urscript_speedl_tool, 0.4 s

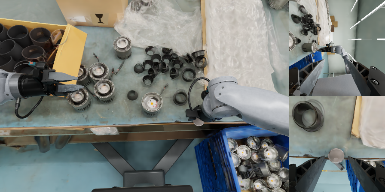R 214 757 194, 0 100 0, 100 0 3, 61. L -198 542 243, 100 0 4, 0 -100 0, 57. Camera 777, 0 93 36, 100 0 0

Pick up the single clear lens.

speedl(in_tool([-0.001, 0.000, 0.013, 0.00, 0.01, 0.00]), a=5) # right
rq_move(92) # right
speedl(in_tool([0.000, 0.000, 0.000, 0.00, 0.00, 0.00]), a=5) # left
rq_move(81) # left
